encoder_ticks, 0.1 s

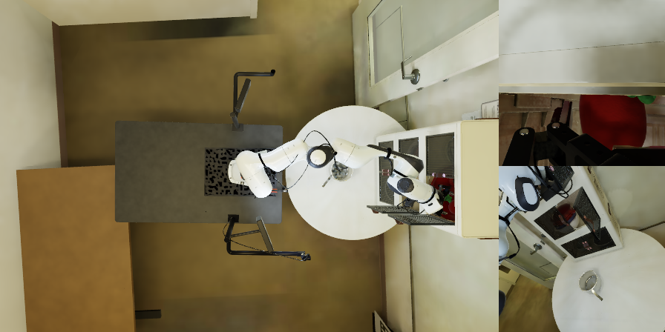R joints 31 80 -95 -58 98 143 -17, 935 -130 588, 85 -30 -44, 32 95 -3, 89. Camera -9 73 2016, -1 -2 -100, 100 1 -1
2402,2958,968,1383,3163,3681,1854,89

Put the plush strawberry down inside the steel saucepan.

2417,2946,972,1360,3168,3681,1840,89
